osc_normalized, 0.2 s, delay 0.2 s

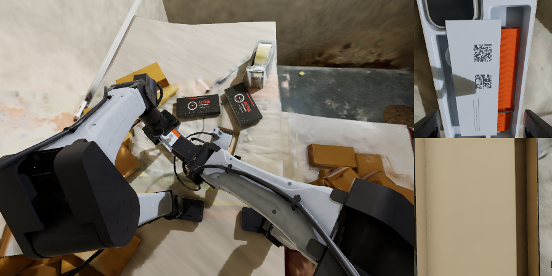R 190 26 40, 39 -17 -90, -21 -97 9, 98. L 250 231 65, 2 -3 -100, 79 -61 3, 65. Camera 64 19 565, 35 12 -93, 13 -99 -8

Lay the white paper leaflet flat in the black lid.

[0.060, -0.017, 0.099, 0.000, 0.000, 0.000, -1.00, 0.005, -0.002, -0.038, 0.000, 0.000, 0.000, -0.14]
